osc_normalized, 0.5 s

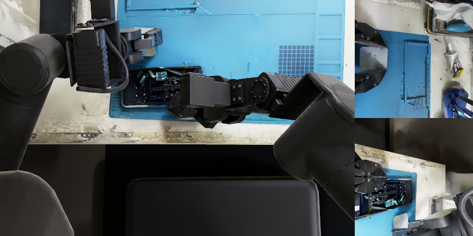R 271 3 22, 0 79 -61, 100 0 1, 2. L 411 74 16, 42 -2 -91, -4 -100 1, 49. Camera 147 -204 850, 11 24 -96, 2 -97 -24

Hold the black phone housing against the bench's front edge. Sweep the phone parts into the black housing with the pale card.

[0.000, -0.001, -0.008, 0.000, 0.000, 0.000, 1.00, -0.003, -0.007, -0.003, -0.004, -0.001, 0.002, 0.91]
